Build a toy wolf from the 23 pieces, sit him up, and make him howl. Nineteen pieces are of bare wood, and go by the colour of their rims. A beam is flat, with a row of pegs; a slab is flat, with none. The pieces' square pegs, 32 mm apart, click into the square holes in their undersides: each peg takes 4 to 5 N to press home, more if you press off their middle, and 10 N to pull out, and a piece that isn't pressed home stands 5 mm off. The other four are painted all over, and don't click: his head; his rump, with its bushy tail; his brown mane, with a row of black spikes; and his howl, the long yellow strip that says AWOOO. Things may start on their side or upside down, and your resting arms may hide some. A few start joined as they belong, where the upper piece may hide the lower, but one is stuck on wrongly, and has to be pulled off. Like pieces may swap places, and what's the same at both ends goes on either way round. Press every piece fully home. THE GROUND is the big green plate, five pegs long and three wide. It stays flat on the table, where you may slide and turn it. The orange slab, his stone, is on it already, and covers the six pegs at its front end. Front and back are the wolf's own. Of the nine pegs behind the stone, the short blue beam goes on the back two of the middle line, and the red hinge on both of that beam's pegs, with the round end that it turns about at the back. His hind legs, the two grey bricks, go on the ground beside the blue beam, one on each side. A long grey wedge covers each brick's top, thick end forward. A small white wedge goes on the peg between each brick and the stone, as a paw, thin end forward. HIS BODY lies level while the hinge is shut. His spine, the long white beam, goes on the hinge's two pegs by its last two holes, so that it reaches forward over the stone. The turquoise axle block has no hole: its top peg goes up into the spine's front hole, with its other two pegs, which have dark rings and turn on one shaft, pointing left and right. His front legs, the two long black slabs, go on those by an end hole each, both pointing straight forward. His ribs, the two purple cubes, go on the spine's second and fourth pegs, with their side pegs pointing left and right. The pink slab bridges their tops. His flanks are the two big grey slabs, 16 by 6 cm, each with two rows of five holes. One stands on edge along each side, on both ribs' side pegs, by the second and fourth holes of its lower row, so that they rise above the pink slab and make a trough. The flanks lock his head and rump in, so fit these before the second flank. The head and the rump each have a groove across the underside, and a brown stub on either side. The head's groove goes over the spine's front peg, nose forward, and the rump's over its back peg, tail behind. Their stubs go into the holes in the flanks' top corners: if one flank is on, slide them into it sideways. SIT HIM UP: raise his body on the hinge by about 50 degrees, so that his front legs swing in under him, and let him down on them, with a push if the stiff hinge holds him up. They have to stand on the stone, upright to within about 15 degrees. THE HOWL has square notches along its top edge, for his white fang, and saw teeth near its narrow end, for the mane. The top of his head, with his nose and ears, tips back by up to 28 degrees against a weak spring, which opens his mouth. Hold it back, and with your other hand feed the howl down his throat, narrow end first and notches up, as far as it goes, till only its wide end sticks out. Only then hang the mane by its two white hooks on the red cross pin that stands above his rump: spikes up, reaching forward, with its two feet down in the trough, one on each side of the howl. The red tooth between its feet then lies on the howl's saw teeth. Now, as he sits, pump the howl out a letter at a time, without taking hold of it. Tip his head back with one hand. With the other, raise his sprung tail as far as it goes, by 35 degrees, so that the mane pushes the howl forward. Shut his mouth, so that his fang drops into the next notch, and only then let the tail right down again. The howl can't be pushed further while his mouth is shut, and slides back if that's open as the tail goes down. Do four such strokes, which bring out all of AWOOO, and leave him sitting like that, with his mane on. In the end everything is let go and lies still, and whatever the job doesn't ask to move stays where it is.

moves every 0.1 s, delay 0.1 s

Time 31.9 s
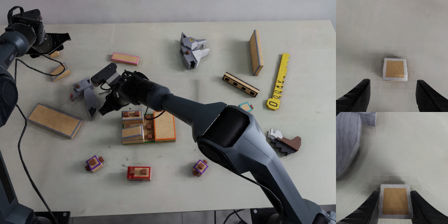C564 R459678343463586534569501572031 L399670386479587545591501542052

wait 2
R500501499500500500514 L499509505
R500501500500500500514 L497519510
R500500500500500500511 L497520512501501500500
L496516512
